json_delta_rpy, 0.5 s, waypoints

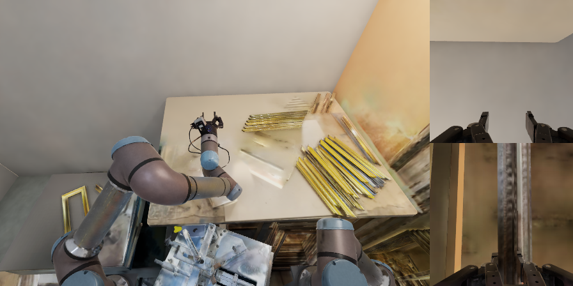R 269 -778 -443, 99 -4 -10, 4 100 0, 27. L 730 1 260, 100 0 0, 0 100 0, 54. Camera -64 -16 940, 66 -1 -75, -3 -100 -2

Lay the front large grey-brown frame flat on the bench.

{"right": {"position": {"x": -34.2, "y": -5.4, "z": 32.3}, "rotation": {"roll": -0.5, "pitch": -1.2, "yaw": 0.0}, "grip": 0.00}, "left": {"position": {"x": 0.0, "y": 0.0, "z": -0.1}, "rotation": {"roll": 0.1, "pitch": 0.0, "yaw": 0.0}, "grip": 0.62}}
